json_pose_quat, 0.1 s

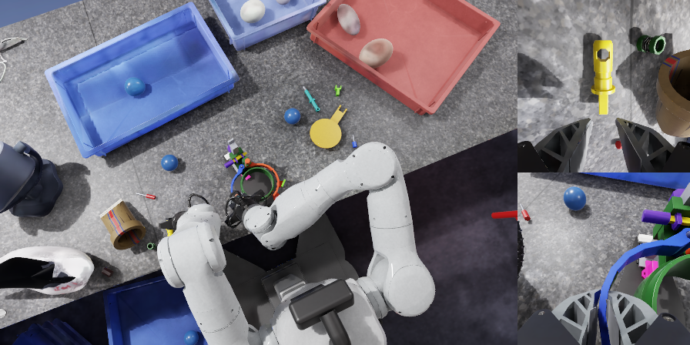R 388 68 161, 59 19 -79, 30 -95 0, 8. L 425 299 63, 32 45 -83, 16 84 51, 22. Camera 191 77 1257, 22 -10 -97, -41 -91 0
{"right": {"position": [0.388, 0.068, 0.161], "rotation": [0.050, -0.935, -0.143, -0.321], "gripper": 0.008}, "left": {"position": [0.425, 0.299, 0.063], "rotation": [0.136, 0.119, 0.950, 0.254], "gripper": 0.022}}

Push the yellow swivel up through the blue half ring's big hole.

{"right": {"rotation": [0.050, -0.935, -0.143, -0.322], "gripper": 0.000}, "left": {"position": [0.423, 0.305, 0.053], "rotation": [0.135, 0.117, 0.951, 0.254], "gripper": 0.024}}
